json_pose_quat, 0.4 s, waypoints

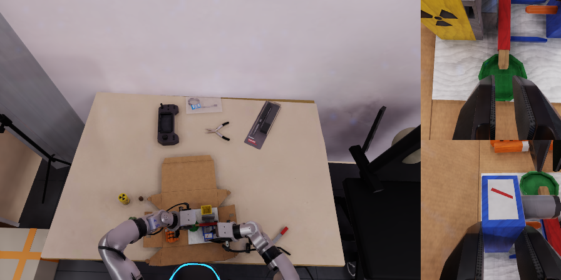R 229 -37 45, -12 84 -53, 99 13 -1, 22. L 272 46 41, 8 -59 -80, -99 -15 0, 15. Camera 67 -23 1098, 48 1 -87, 5 -100 2
{"right": {"position": [0.229, -0.037, 0.045], "rotation": [0.368, -0.577, -0.657, -0.316], "gripper": 0.022}, "left": {"position": [0.272, 0.046, 0.041], "rotation": [0.206, 0.720, -0.619, 0.236], "gripper": 0.015}}

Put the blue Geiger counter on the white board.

{"right": {"position": [0.229, -0.037, 0.043], "rotation": [0.367, -0.576, -0.658, -0.317], "gripper": 0.033}, "left": {"gripper": 0.016}}
